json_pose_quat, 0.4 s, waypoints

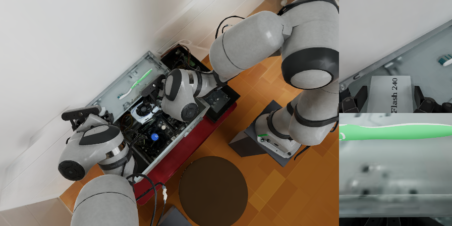R 531 -56 59, 69 0 -72, -2 -100 -1, 0. L 567 179 172, 53 -36 -77, -56 -83 0, 79. Camera 211 123 997, 18 -18 -97, -71 -70 0
{"right": {"position": [0.531, -0.056, 0.059], "rotation": [0.002, -0.928, 0.012, -0.371], "gripper": 0.000}, "left": {"position": [0.567, 0.179, 0.172], "rotation": [0.100, 0.899, -0.278, 0.324], "gripper": 0.079}}

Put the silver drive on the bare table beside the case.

{"right": {"position": [0.511, -0.058, 0.050], "rotation": [-0.002, -0.959, -0.001, -0.282]}, "left": {"position": [0.571, 0.177, 0.172], "rotation": [0.097, 0.898, -0.280, 0.326], "gripper": 0.078}}
